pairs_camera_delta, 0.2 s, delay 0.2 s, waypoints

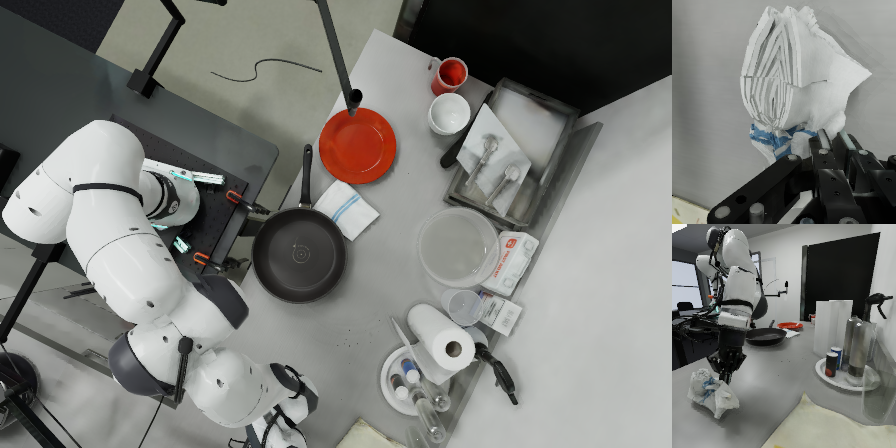R -160 637 998, -18 33 92, 44 -82 38, 10. Camera 1080, 0 -4 -100

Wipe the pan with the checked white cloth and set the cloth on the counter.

position x=+22 y=-18 z=+12 rotation rx=+0.1 ry=+1.9 rz=+0.2 grip=-10
